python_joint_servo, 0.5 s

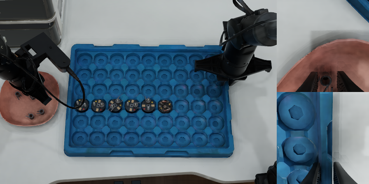R joints 10 106 -45 -3 31 20, 271 -249 30, 1 0 -100, -9 -100 0, 12. L joints -14 109 -44 -19 21 54, 293 189 25, 12 -17 -98, -79 -61 1, 19. Camera -160 -11 970, 40 -3 -91, -8 -100 0
right.servo_j([0.166, 1.856, -0.777, -0.057, 0.547, 0.349])
right.gripper.move(0.012)
left.servo_j([-0.241, 1.911, -0.775, -0.325, 0.365, 0.937])
left.gripper.move(0.019)

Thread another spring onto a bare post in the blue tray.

right.gripper.move(0.000)
left.servo_j([-0.243, 1.933, -0.778, -0.343, 0.342, 0.960])
